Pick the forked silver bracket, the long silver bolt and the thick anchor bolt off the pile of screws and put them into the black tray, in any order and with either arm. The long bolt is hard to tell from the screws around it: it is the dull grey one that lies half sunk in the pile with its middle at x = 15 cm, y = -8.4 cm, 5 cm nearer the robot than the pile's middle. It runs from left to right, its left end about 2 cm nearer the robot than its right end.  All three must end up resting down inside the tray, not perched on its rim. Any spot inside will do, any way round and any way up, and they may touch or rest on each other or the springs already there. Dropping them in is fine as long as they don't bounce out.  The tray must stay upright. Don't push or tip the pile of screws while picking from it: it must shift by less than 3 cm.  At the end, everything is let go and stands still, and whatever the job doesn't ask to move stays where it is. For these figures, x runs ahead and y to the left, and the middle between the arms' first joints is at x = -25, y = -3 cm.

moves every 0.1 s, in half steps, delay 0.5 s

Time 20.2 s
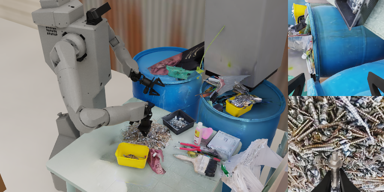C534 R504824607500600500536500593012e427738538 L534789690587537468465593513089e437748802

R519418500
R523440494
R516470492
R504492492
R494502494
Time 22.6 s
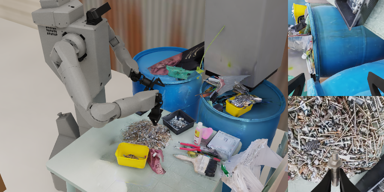C534 R523808619499600500543501590012e444736548 L534789690587537468465593513089e437748802

R568494548502508499500
R567494546502508499500
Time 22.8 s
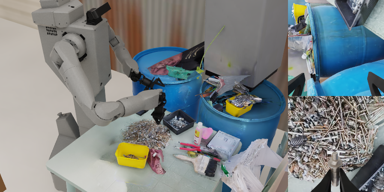C534 R529808623499600500546500589012e448737552 L534789690587537468465593513089e437748802

R565494547501508497500
R566498549501506497500
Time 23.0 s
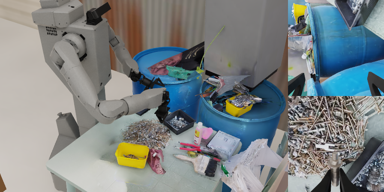C534 R535808626499600499548501588012e453737558 L534789690587537468465593513089e437748802

R567504546499506498500
R563506546502506499500
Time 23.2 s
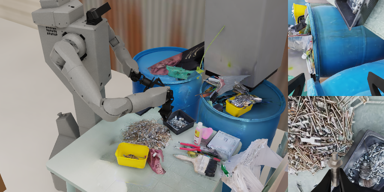C534 R541808630499600500551501586012e458738563 L534789690587537468465593513089e437748802

R540502535
R528510524
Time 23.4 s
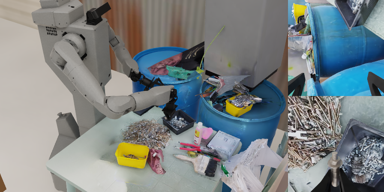C534 R547808633499600500553501585012e462738569 L534789690587537468465593513089e437748802

R525518517
R525522510
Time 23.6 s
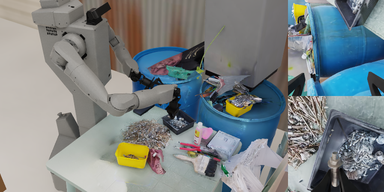C534 R553809637499600500556501583012e466738575 L534789690587537468465593513089e437748802

R519518512
R514514514
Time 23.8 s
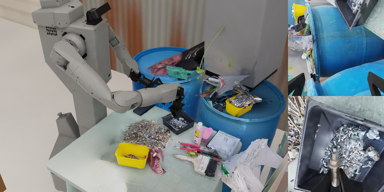C534 R558810641499600500557500582012e469737581 L534789690587537468465593513089e437748802

R512510517
R512510515
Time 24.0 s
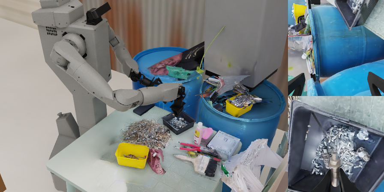C534 R560811642499600501557499582012e470737584 L534789690587537468465593513089e437748802

R510510511
R510510509
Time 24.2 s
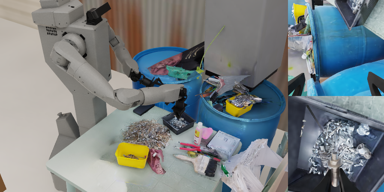C534 R562814642499600501558500582012e471738586 L534789690587537468465593513089e437748802

R508506510
R505504507500498500514
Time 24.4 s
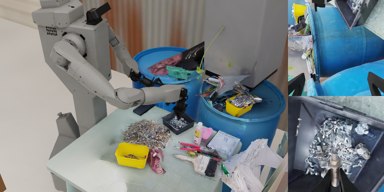C534 R563814643499600501557499582012e472738588 L534789690587537468465593513089e437748802

R503504508500498500514
R501502504499500498510
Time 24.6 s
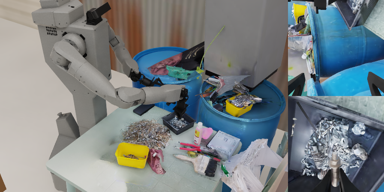C534 R564815644500600501557499582012e473738590 L534789690587537468465593513089e437748802

R501500504
hold
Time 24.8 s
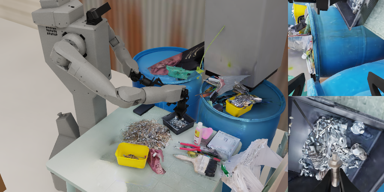C534 R565816644500600501558500582012e473738591 L534789690587537468465593513089e437748802

R500500506
R499500504
